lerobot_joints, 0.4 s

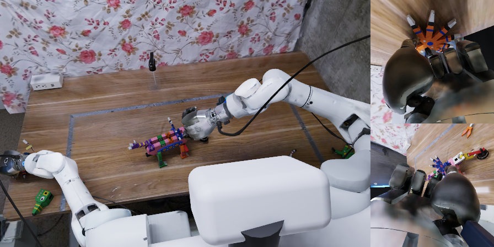R joints 4 -56 -58 -129 -80 57 5, 460 0 229, 66 6 -75, 27 -95 16, 16, tips 3 -158 236, 4 -180 236, 9 -149 145, 31 -152 139, 49 -153 126. L joints 38 14 -23 -68 62 42 -7, 557 678 15, 48 4 -88, -9 100 0, 27, tips -33 153 226, -31 188 223, -17 158 128, 3 162 122, 21 171 111. Camera -174 120 1060, 61 -9 -78, -15 -99 0
{"right_j1.pos": 4.5, "right_j2.pos": -56.3, "right_j3.pos": -57.8, "right_j4.pos": -128.5, "right_j5.pos": -79.5, "right_j6.pos": 57.1, "right_j7.pos": 5.0, "right_grip.pos": 17, "right_thumb_x.pos": 3.1, "right_thumb_y.pos": -158.0, "right_thumb_z.pos": 236.1, "right_index_x.pos": 4.3, "right_index_y.pos": -180.5, "right_index_z.pos": 236.3, "right_middle_x.pos": 9.1, "right_middle_y.pos": -149.4, "right_middle_z.pos": 144.8, "right_ring_x.pos": 30.7, "right_ring_y.pos": -152.3, "right_ring_z.pos": 138.6, "right_little_x.pos": 49.4, "right_little_y.pos": -152.8, "right_little_z.pos": 126.1, "left_j1.pos": 37.6, "left_j2.pos": 14.0, "left_j3.pos": -23.3, "left_j4.pos": -67.9, "left_j5.pos": 62.0, "left_j6.pos": 41.6, "left_j7.pos": -7.2, "left_grip.pos": 28, "left_thumb_x.pos": -32.8, "left_thumb_y.pos": 152.8, "left_thumb_z.pos": 225.7, "left_index_x.pos": -31.1, "left_index_y.pos": 188.3, "left_index_z.pos": 222.6, "left_middle_x.pos": -17.0, "left_middle_y.pos": 158.5, "left_middle_z.pos": 127.7, "left_ring_x.pos": 3.2, "left_ring_y.pos": 162.2, "left_ring_z.pos": 121.9, "left_little_x.pos": 20.6, "left_little_y.pos": 171.1, "left_little_z.pos": 110.9}

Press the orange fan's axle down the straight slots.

{"right_j1.pos": 4.5, "right_j2.pos": -56.3, "right_j3.pos": -57.8, "right_j4.pos": -128.5, "right_j5.pos": -79.5, "right_j6.pos": 57.1, "right_j7.pos": 5.0, "right_grip.pos": 19, "right_thumb_x.pos": 3.3, "right_thumb_y.pos": -158.7, "right_thumb_z.pos": 235.8, "right_index_x.pos": 4.4, "right_index_y.pos": -180.4, "right_index_z.pos": 236.3, "right_middle_x.pos": 9.1, "right_middle_y.pos": -149.4, "right_middle_z.pos": 144.8, "right_ring_x.pos": 30.7, "right_ring_y.pos": -152.3, "right_ring_z.pos": 138.6, "right_little_x.pos": 49.4, "right_little_y.pos": -152.8, "right_little_z.pos": 126.1, "left_j1.pos": 39.0, "left_j2.pos": 14.3, "left_j3.pos": -22.6, "left_j4.pos": -72.4, "left_j5.pos": 63.4, "left_j6.pos": 43.7, "left_j7.pos": -11.0, "left_grip.pos": 31, "left_thumb_x.pos": -32.5, "left_thumb_y.pos": 153.4, "left_thumb_z.pos": 225.4, "left_index_x.pos": -30.9, "left_index_y.pos": 187.7, "left_index_z.pos": 222.4, "left_middle_x.pos": -17.0, "left_middle_y.pos": 158.5, "left_middle_z.pos": 127.7, "left_ring_x.pos": 3.2, "left_ring_y.pos": 162.1, "left_ring_z.pos": 122.0, "left_little_x.pos": 20.6, "left_little_y.pos": 171.1, "left_little_z.pos": 110.9}
